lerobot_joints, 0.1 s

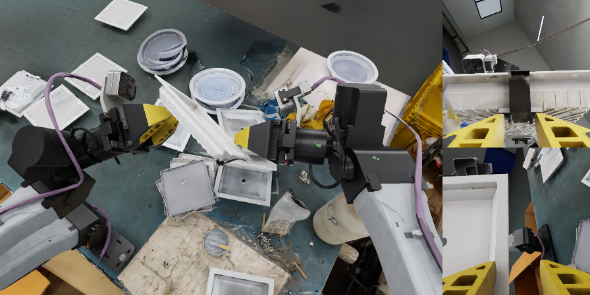R joints 35 115 106 -34 -72 25, 295 93 288, -37 91 -21, 44 -3 -90, 34. L joints -2 35 19 44 38 -90, 235 199 346, 68 -64 35, -45 2 89, 24. Camera 95 1 689, 37 26 -89, 57 -82 0
{"right_j1.pos": 35.4, "right_j2.pos": 115.0, "right_j3.pos": 105.6, "right_j4.pos": -33.6, "right_j5.pos": -72.2, "right_j6.pos": 25.1, "right_grip.pos": 36, "left_j1.pos": -1.6, "left_j2.pos": 35.3, "left_j3.pos": 18.6, "left_j4.pos": 43.6, "left_j5.pos": 38.3, "left_j6.pos": -90.2, "left_grip.pos": 25}

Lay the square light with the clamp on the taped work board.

{"right_j1.pos": 36.4, "right_j2.pos": 113.5, "right_j3.pos": 105.2, "right_j4.pos": -33.2, "right_j5.pos": -72.0, "right_j6.pos": 25.8, "right_grip.pos": 37, "left_j1.pos": -1.6, "left_j2.pos": 35.3, "left_j3.pos": 18.6, "left_j4.pos": 43.8, "left_j5.pos": 37.8, "left_j6.pos": -90.1, "left_grip.pos": 0}
